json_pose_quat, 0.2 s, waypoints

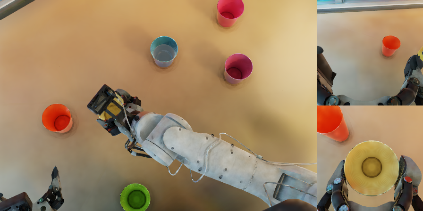R 526 -5 109, 72 26 -64, 34 -94 0, 86. L 458 243 231, 95 -14 -26, -14 -99 2, 120. Camera 242 32 1184, 20 -13 -97, -56 -83 0
{"right": {"position": [0.526, -0.005, 0.109], "rotation": [0.073, -0.893, -0.154, -0.415], "gripper": 0.086}, "left": {"position": [0.458, 0.243, 0.231], "rotation": [0.050, 0.793, -0.053, 0.605], "gripper": 0.120}}

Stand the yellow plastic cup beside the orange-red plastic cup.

{"right": {"position": [0.534, -0.003, 0.108], "rotation": [0.073, -0.894, -0.154, -0.414], "gripper": 0.045}}
